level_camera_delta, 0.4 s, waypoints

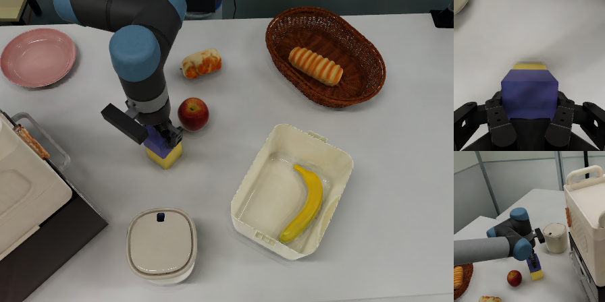R -132 753 393, 0 100 0, -80 0 60, 56. Camera 862, 2 90 43, 100 -2 0

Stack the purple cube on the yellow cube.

R500500500500501500529
